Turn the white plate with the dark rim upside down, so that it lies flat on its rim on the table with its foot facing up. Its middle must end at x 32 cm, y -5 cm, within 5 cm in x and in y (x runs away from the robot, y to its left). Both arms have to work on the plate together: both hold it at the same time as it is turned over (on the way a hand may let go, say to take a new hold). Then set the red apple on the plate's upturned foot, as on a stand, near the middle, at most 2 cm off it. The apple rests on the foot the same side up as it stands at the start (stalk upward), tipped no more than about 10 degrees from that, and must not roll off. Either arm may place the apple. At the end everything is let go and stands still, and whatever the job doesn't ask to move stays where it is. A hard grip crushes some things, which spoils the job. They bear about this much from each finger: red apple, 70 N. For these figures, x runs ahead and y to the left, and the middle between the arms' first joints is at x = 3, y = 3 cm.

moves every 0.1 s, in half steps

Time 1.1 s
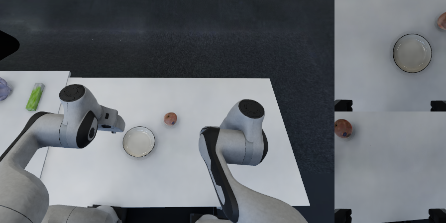C562 R562693317500600500600500492079e553608202 L440692328502600501600498492078e429608213

R477512508500500504460 L501514506500500496460
R456526516500500509460 L501526511498500492460
R440538523501500511469 L501540515499500489469
R442540523501500511491 L502542517499500489491
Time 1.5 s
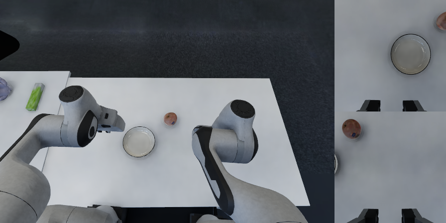C562 R553698320494600500599506492026e555606207 L440698330507600500599493492026e428606217

R444536523501500511506 L504540516501500488508
R446538522500500509500 L501542515499500489500
R444540523500500509500 L500544518499500489500
R444540523501500511500 L500546518499500489500
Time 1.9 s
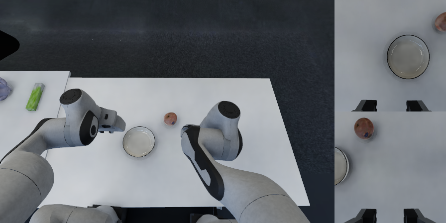C562 R541706324487599501599513493028e556603217 L440707333514599500599486492029e427603226

R447540523501500511500 L500546518499500489500
R449542522500500509500 L499548516500500491500
R447542523500500509500 L499546516500500491500
R446544522501500511500 L501548515500500491500
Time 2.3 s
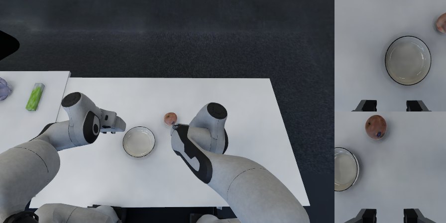C562 R530715328480598501598520493028e555602229 L439717336521598499598479492029e427602238

R448544521501500511500 L501548515499500489500
R450546521502500508500 L500548518499500489500
R449546522502500508500 L500550518499500489500
R449548522501500511500 L500550518500500491500
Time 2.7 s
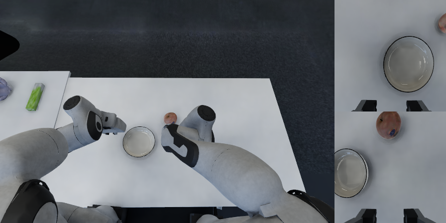C562 R520725332474596502596526493028e552602243 L439727339527596498596472493029e428602251

R452546521501500511500 L501550515500500491500
R452548521501500511500 L501550515500500491500
R451548519501500511500 L501552515501500488500
R451550519501500511500 L501552515501500488500
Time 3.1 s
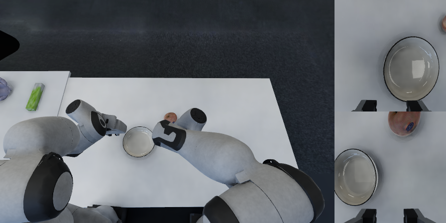C562 R510735336467594502594533493028e547605257 L440738341534594497594466493029e431604264

R454552520501500511500 L503552514499500489500
R455554517501500511500 L506550515500500491500
R455554517501500511500 L507550514500500491500
R458554515501500506500 L508550511501500493500
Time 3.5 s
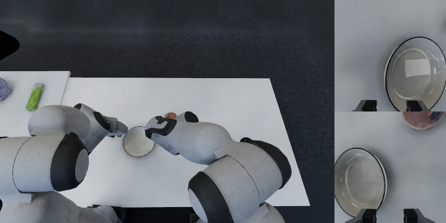C562 R500746339460592502591540493028e541611270 L441748344540592497591460493029e435608277

R464548514 L507544510
R472542510 L508536507
R477532508 L507528505
R485520506 L505518504
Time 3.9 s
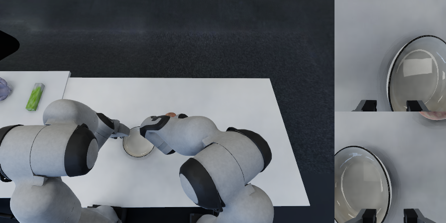C562 R495754340460592502591540494028e538616278 L442755344541591497591459493029e437612284

R489518506 L503514505
R490518503 L504514503
R490520503 L505516502
R492518502 L504514503
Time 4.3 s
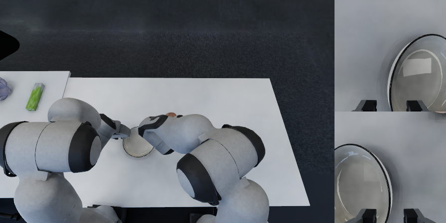C562 R493757341460592502591540494028e536619281 L443758345541591497591459493029e438613287

R493514504 L505510504
R492514502 L504510503
R492514502 L503512501
R493510504 L501510502
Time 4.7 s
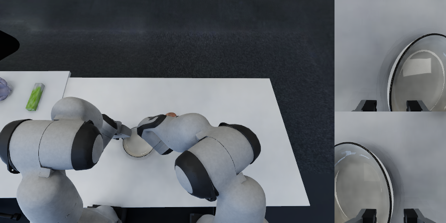C562 R492760341460592502591540494028e535620283 L443760345541591497591459493029e439614288

R496506502 L501506502
hold
hold
hold
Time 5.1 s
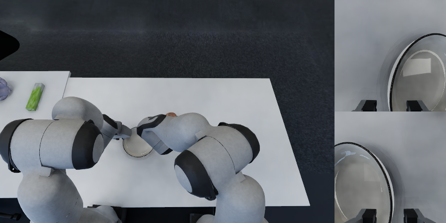C562 R491760341460591502591540494028e535621284 L444760345541591497591459493029e439615289

hold
R495514503500502500496 L506516499500500500495
R490524503 L512526498500500500495
R488530504 L514530497
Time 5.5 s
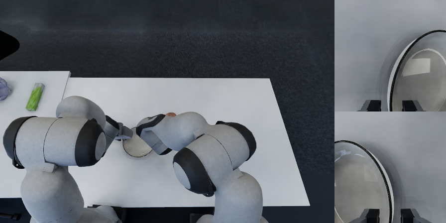C562 R490764341460592502591540493021e534623286 L445763344541591497591459493022e440617291

R490522503 L509522500
R495508503 L503510501
R496506502500500500495 L503508501500500500494
R496510502500500500495 L504510500500500500494
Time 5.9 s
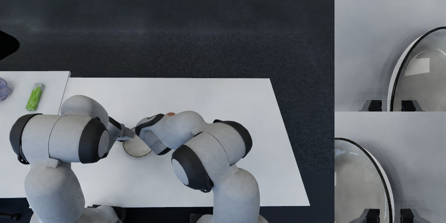C562 R489766341460592503591540493017e533625288 L446766344541591497591459493016e441619294

R494514501 L507514501
R494514501 L504512500500500500505
R496508502501500502496 L504508500500500500496
R496506502 L503506501
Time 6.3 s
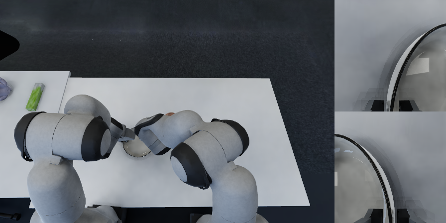C562 R488768341459591503591541493011e533627290 L447768344541591497591459493012e441620295

R498506501500500500494 L503506501500500500494
R496504500 L503506501
R498502501500500500491 L501502502500500500491
R496500502500500500493 L502500499500500500494
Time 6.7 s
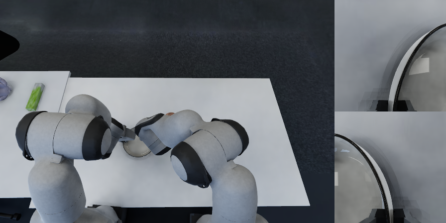C562 R488769341460591503591540493006e533628290 L447769344541591497591459493006e441620296

R496500502500500500493 L502500499500500500494
R496500502500500500493 L502500499500500500494
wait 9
R499472498 L505474497
R501446497 L507446496
R504422491484502499493 L511424494484504499494
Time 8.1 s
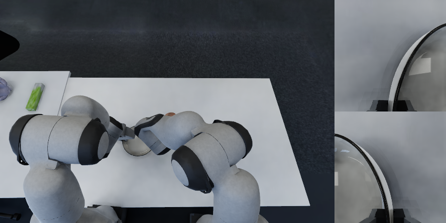C562 R489763341460592502591540492006e534624286 L448763344540591496591459493006e441617292

R508422485466506500493 L514426493465506498494
R511430483459506499493 L519436492456508498494
R514432488463506499493 L521438496462508500494
R516434483463506499494 L524440490462508502494
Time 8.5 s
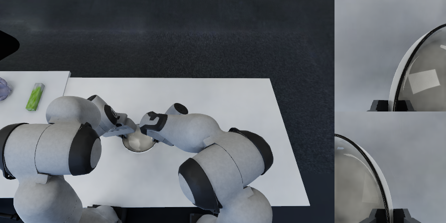C562 R492748338460589479591535477006e538615276 L451750342541586469590457500006e439612285

R518434482463506499494 L525440487462508500494
R519434481464506501494 L528442488462508500494
R521436480464508501494 L531444486463508499494
R525438478463508499494 L532448483462508500494
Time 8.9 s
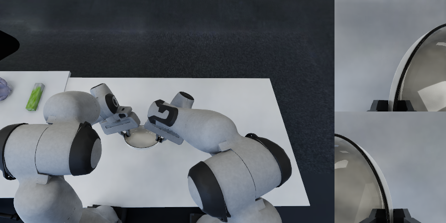C562 R497735333458580457589526463006e543611272 L456738339539574445590458507006e439613285

R526440480463506499494 L534448482462508500494
R528442481464506501494 L535450481462508500494
R528442481464508501494 L538450482463508499494
R531444477464508501494 L539452480462508500494
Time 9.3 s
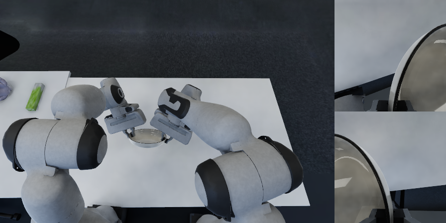C562 R504723328456566439587514453006e547610271 L464729335536555425590460513006e442616290

R529446478464506501494 L538454478462508502494
R531448477464506501494 L538456478462508502494
R532450479464508501494 L540458477463508499494
R534452478464508501494 L543460478463506499494
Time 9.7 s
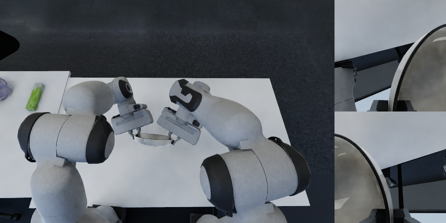C562 R511713322453548426584500446006e550610272 L472721330531533411591464518006e444620295

R535454480464508501494 L543462478462506500494
R533456481464508501494 L542462476462506500494
R533458481464508501494 L540464477463508499494
R533462481464508501494 L540466477464508501494
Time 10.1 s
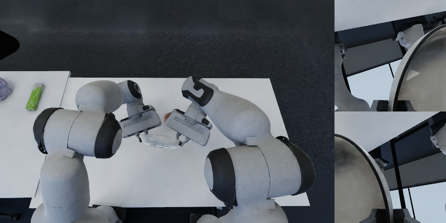C562 R519703317449527418582484444006e553611274 L480714325526507404592469523006e448626300

R533464481464508501494 L540468477462508502494
R532466483464508501494 L538470478462508502494
R529468482464508501494 L538472478462508502494
R530470484466508500494 L536474479464506501494
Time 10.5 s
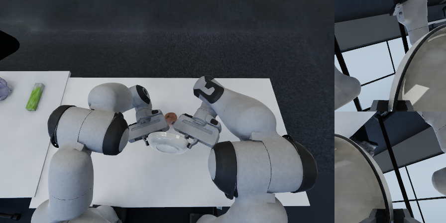C562 R527696313445504416579468447006e556613277 L488709319521480404593475526006e451632305

R530472484466510500494 L536476479464506501494
R526476484464510501494 L535478480464508501494
R522482486467510502494 L529482482466508500494
R514490493480506501494 L519488490478504500494
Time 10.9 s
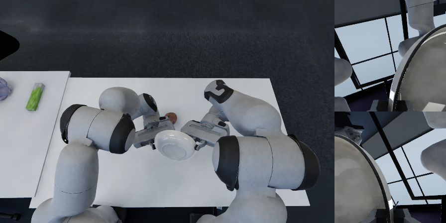C562 R533692310441485421576455452006e559615279 L495706314516457411594481527006e455638308

R509492495485504501494 L514488493482504500494
R507488496482504500494 L512486494483506502494
R511492494480506501494 L516488492480504501494
R509496495485506501494 L514494493483504502494
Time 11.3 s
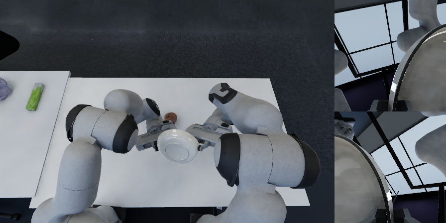C562 R535690309439475425575449456006e560616281 L498705313514446417595484527006e456641310

R501496497491504500494 L507492496491502500494
R501494497491504500494 L507492496491502500494
R504494495487504500494 L509492495488504502494
R508496494482506500494 L513492491482504500494
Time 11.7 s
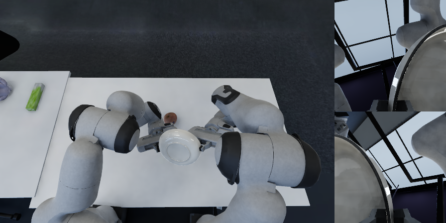C562 R537688308438469428574445460006e561616282 L499704311513439422595486526006e457643311

R504500495489504501494 L509496495489504501494
L503494501496502502532
R495498503 L500492504501500502532
R496498500 L499494503501500502527
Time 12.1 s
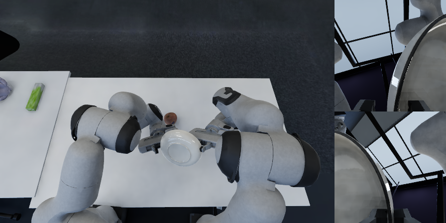C562 R537689308437467430573444461006e561617282 L500703311512436424596487526036e458644311

R500494500 L496500500499502503505
R502496499 L496500500
hold
hold
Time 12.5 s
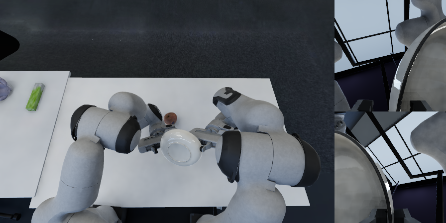C562 R537688308437466430573444461006e561617282 L500703311512436424596488526036e458644311

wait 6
L489512517504500500500
L476522535509500500500
L469522539523500501500
L471514526533500503500
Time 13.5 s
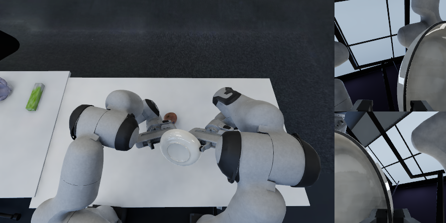C562 R536689308437466430573445460006e561617282 L496707316513442420596487525037e456646313

R500500500 L500500500500500500500
R500500500 L500500500500500500500
L508514489489498501500
L505522493505498502500
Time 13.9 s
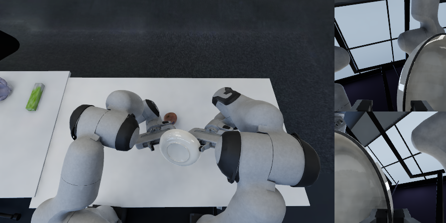C562 R536688308437466430573445460006e561617282 L496708316514444419596488525038e456646313

L499488503
L501496502
hold
hold
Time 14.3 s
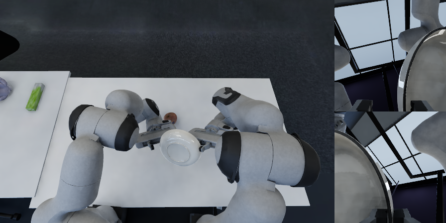C562 R536689308437466430573445461006e561617282 L496707316514444418596487525038e456646313

hold
hold
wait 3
R500500500500500500540 L501508511
R500500500500500500540 L501514524
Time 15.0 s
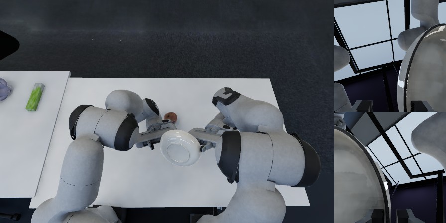C562 R536688308437466430573445461023e561617282 L496708317514444418596487525038e456646313

R500500500500500500540 L495524539507502501500
R500500500500500500540 L488524542514502502500
R490516498495494491460 L477520546514502502500
R479536499492488481460 L470518545510502502500
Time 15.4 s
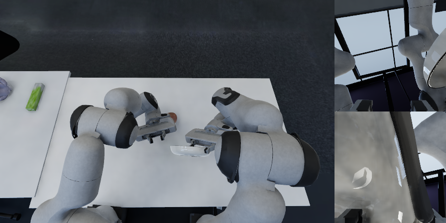C562 R535690308437468429571440464046e560617283 L494712326514452413596486524038e454650316

R466554500493482474460 L467518536519502501500
R463558499491480471464 L470512525533502503500
R463554499491480471484 L469498518541504505500
R468552499489480470492 L465496519539504505500
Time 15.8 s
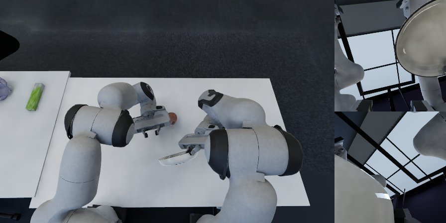C562 R528702307442476422561423478006e555621287 L487714332514474404597484519038e451647315

R472554503490480469493 L460506519536502504540
R469552501489480470494 L460508519536500504540
R470552500490480469494 L460498523539500505526
R475548500489480470494 L458494524539502505505
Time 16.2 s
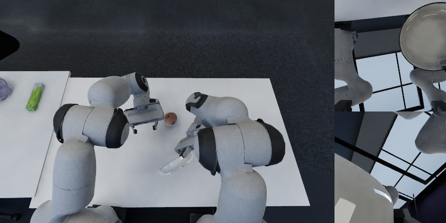C562 R522713307449483416543410493006e549625292 L479714338515502401597482514079e449638310

R479548502490480469494 L457500525537504506500
R479546502490480469494 L457504525537502506500
R480544501490480469494 L457502529539502505500
R484542499490478472494 L458496531539502505500
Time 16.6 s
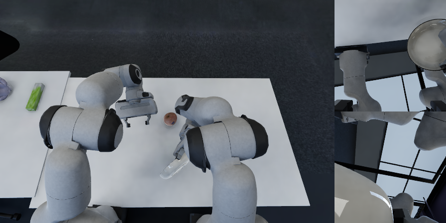C562 R518722306459487410521402505006e543631297 L470714345513531406598483508077e446630304

R487544500489478470494 L460498532536502504500
R489542501490480469494 L461502534536502504500
R495538503495490482494 L462504536537502506500
R497532504 L463500537537502506500
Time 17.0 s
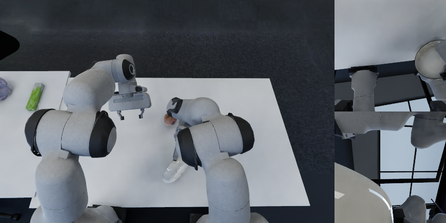C562 R515728307467487406505401512006e539637300 L463714354511556418599485503077e444623298

R503532501 L468502537537502506500
R501530497 L468506537537502506500
R504532503513500500514 L472508537539504505500
R507534510521500501509 L475506538539504505500
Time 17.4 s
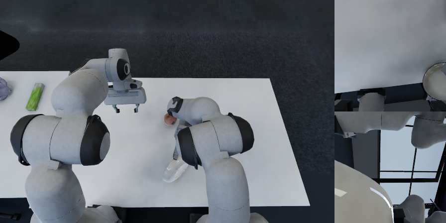C562 R516730308467489406506401509014e539637300 L456715363508577437599488498077e442617292

R514536518532500506508 L479508538537502506500
R517524520534500514493 L480510540537502506500
R521536518540498515516 L484512538537502506500
R521536509534498518512 L487512536537502506500
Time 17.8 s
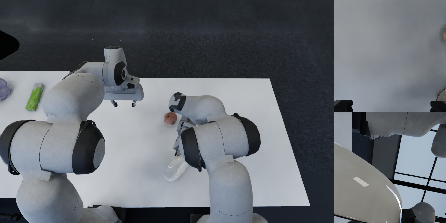C562 R519732313467508406518403486029e541633297 L453716372505592461600492494077e441613286

R519538506533496519518 L493516533537502506500
R519536510535494520508 L496518531539502505500
R521544505532492522517 L502520526539500505500
R522546504531492524508 L503520523539500506500
